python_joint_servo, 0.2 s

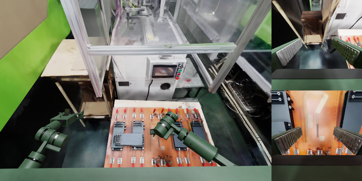R joints 120 -105 43 54 6 -81 -131, 469 -171 102, 14 0 -99, -3 -100 0, 85. L joints -77 -90 106 -102 20 44 -21, 604 413 202, 74 0 -67, -2 -100 -1, 85. Torso joints 295. Base. Camera 113 4 984, 66 -1 -75, -1 -100 0
right.servo_j([2.094, -1.839, 0.759, 0.950, 0.102, -1.408, -2.284])
right.gripper.move(0.085)
left.servo_j([-1.352, -1.573, 1.847, -1.787, 0.344, 0.775, -0.364])
left.gripper.move(0.085)
torso.move(0.295)
base.move(0.000, 0.000, 0.000)

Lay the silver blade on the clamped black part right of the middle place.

right.servo_j([2.096, -1.836, 0.741, 0.942, 0.116, -1.396, -2.273])
